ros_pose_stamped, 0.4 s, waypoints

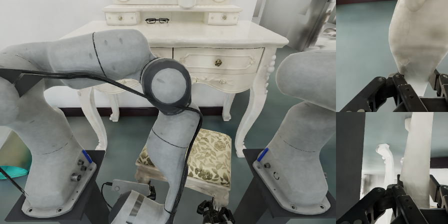R -17 -181 226, 81 -38 -45, 42 91 -2, 39. L 82 130 210, 87 -15 -47, -17 -98 0, 38. Camera -348 29 952, 79 -1 -61, -1 -100 0
right_pose: {position: {x: -0.0169, y: -0.1806, z: 0.2259}, orientation: {x: 0.178, y: 0.832, z: -0.119, w: 0.512}}
right_gripper: {position: 0.0386}
left_pose: {position: {x: 0.0819, y: 0.1296, z: 0.2097}, orientation: {x: 0.854, y: -0.075, z: 0.513, w: 0.043}}
left_gripper: {position: 0.0383}

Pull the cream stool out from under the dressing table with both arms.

right_pose: {position: {x: -0.0215, y: -0.1827, z: 0.2204}, orientation: {x: 0.187, y: 0.827, z: -0.118, w: 0.517}}
right_gripper: {position: 0.0790}
left_pose: {position: {x: 0.0725, y: 0.1348, z: 0.2085}, orientation: {x: 0.857, y: -0.067, z: 0.510, w: 0.039}}
left_gripper: {position: 0.0791}
